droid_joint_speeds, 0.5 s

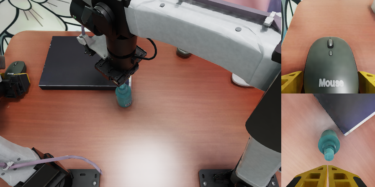R joints 51 108 98 -72 0 0, 241 73 153, 9 11 -99, 78 -62 0, 0. L joints 50 111 38 27 43 33, 331 455 16, 85 -3 -52, -3 -100 2, 64. Camera -29 18 581, 46 1 -89, 0 -100 -1

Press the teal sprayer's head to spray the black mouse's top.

[0.00, 0.00, 0.00, 0.00, 0.00, 0.00, 1.00, 0.00, -0.01, 0.00, 0.00, -0.02, -0.01, 0.45]
